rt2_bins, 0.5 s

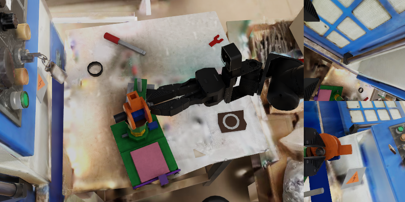R 395 -200 187, 43 90 0, 87 -41 -27, 19. L 265 234 528, 54 -9 -84, -16 -99 0, 108. Camera 169 35 1039, 26 -26 -93, -71 -71 0

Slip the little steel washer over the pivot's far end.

0 129 130 128 128 128 128 255 128 128 128 128 128 128 0
